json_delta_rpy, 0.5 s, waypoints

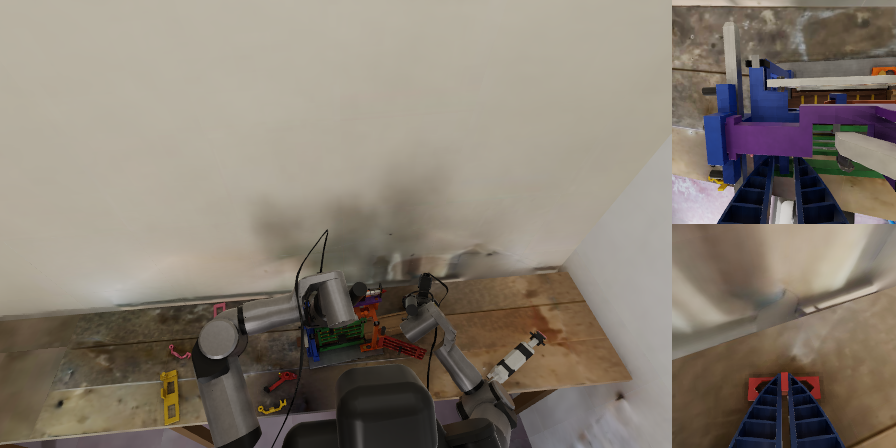R 534 -290 33, 66 -24 -71, -34 -94 0, 4. L 391 80 220, 24 19 -95, 11 -98 -16, 16. Camera -65 41 1203, 65 -4 -76, -9 -100 -3

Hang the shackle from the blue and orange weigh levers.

{"right": {"position": {"x": 0.0, "y": 0.1, "z": 0.0}, "grip": 0.00}, "left": {"position": {"x": 0.8, "y": 1.2, "z": -3.1}, "rotation": {"roll": 0.2, "pitch": 0.0, "yaw": -0.2}, "grip": 0.13}}
